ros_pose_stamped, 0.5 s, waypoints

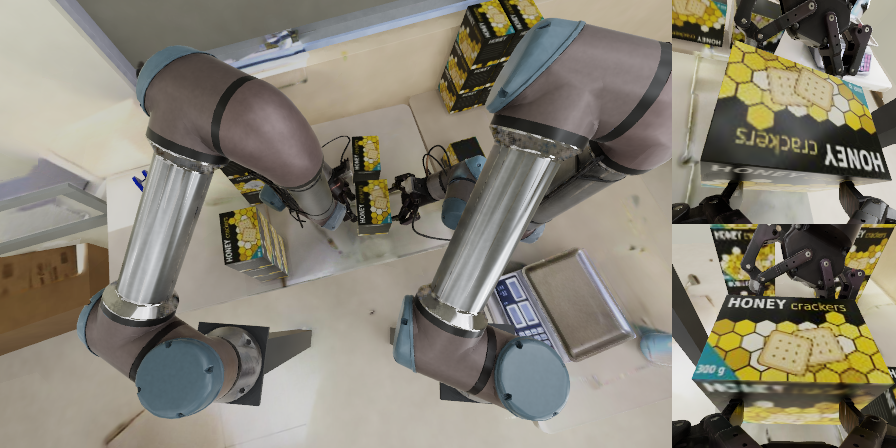R 436 -129 209, -1 64 -76, 100 5 4, 88. L 424 -22 205, -31 -55 -78, -92 -4 39, 88. Camera 83 1 1175, 29 4 -96, -1 -100 -4
right_pose: {position: {x: 0.4362, y: -0.1292, z: 0.2093}, orientation: {x: -0.642, y: -0.686, z: -0.248, w: 0.236}}
right_gripper: {position: 0.0876}
left_pose: {position: {x: 0.4241, y: -0.0225, z: 0.2046}, orientation: {x: 0.719, y: -0.609, z: 0.064, w: 0.328}}
left_gripper: {position: 0.0876}

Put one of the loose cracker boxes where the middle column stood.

right_pose: {position: {x: 0.4366, y: -0.0990, z: 0.2455}, orientation: {x: -0.638, y: -0.687, z: -0.250, w: 0.240}}
left_pose: {position: {x: 0.4251, y: -0.0035, z: 0.2437}, orientation: {x: 0.721, y: -0.606, z: 0.068, w: 0.331}}
